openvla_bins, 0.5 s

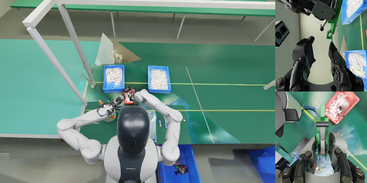R -62 66 1247, -40 13 91, 72 -57 40, 24. L -137 57 1226, 72 -57 40, -7 51 86, 28. Camera 1408, 2 -55 -84

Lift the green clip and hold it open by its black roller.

125 127 126 129 128 128 0 131 126 130 128 128 128 115
